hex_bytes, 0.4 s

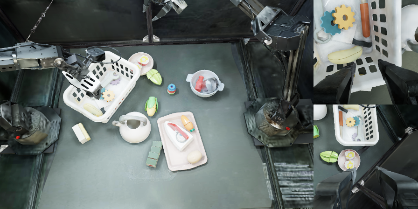R -33 554 606, -59 79 -12, -70 -44 56, 33. L -238 714 389, 22 98 1, 79 -17 -60, 31. Camera 862, -2 90 44, 100 2 0

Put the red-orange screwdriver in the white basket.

800800800800800800703809804806800800800776
